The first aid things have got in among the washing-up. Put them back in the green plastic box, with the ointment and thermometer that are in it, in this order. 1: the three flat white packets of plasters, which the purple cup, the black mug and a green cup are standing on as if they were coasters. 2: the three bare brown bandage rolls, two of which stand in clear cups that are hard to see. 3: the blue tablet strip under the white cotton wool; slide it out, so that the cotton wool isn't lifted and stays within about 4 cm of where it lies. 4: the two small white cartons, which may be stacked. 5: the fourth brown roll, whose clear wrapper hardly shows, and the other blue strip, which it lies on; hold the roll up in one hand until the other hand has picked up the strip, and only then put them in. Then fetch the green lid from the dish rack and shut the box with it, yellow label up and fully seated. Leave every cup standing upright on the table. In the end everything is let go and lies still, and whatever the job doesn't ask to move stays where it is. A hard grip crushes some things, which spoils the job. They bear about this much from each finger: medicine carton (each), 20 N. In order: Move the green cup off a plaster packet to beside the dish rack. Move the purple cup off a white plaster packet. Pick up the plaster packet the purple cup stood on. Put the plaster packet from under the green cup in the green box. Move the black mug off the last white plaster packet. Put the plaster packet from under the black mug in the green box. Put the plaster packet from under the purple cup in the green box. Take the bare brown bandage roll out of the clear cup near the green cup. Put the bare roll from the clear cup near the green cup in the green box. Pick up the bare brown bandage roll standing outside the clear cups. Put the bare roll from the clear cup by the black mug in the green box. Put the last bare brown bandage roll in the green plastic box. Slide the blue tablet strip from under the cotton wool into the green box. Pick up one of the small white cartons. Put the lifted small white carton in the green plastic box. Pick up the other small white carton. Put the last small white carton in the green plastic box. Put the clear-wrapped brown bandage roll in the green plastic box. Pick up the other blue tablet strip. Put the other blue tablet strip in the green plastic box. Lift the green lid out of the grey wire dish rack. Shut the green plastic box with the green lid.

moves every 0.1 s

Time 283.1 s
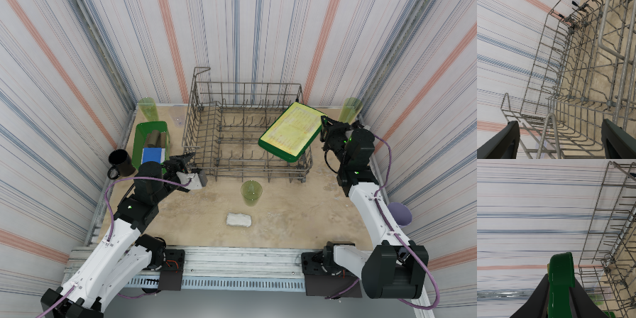C557 R568656389474508596505600493012 L469671357557528577522586453060

R500498499 L533465505525508500500
L531468505522507500500
L534466503523509499500
L535463502525509498500
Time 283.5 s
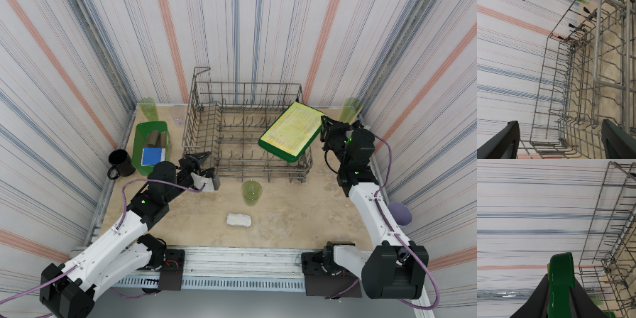C557 R568655389474508596505600493012 L481671357565523573512591461060

L532463501523509497500
L535462500524510497500
L533461500523509497500
L533459500523509496500
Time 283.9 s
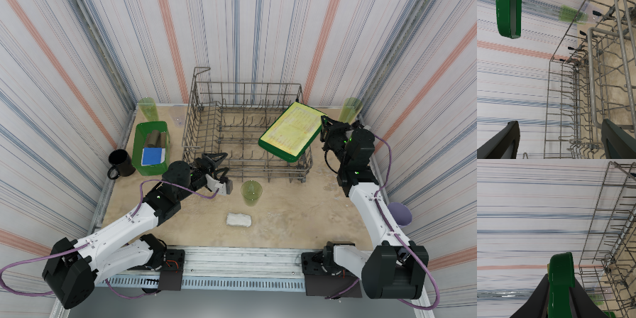C557 R568655389474508596505600493012 L493673357573519566502596471060

L521458500520506494500
L517454501519505492500
L516451500518505491500
L518453499517506492500
